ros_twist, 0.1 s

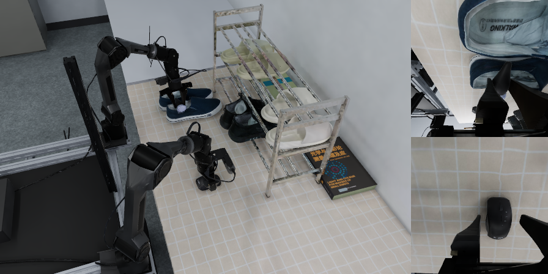R 303 -68 34, 16 2 -99, 5 -100 -1, 81. L 283 332 77, 8 -31 -95, 99 13 4, 35. Camera 81 -788 1037, 19 67 -72, 96 -28 0

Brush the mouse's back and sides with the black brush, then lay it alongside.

right_twist: {linear: {x: -0.052, y: -0.009, z: 0.025}, angular: {x: 0.82, y: -0.54, z: 0.24}}
right_gripper: {position: 0.082}
left_twist: {linear: {x: 0.004, y: -0.003, z: 0.004}, angular: {x: -0.04, y: 0.00, z: -0.02}}
left_gripper: {position: 0.000}
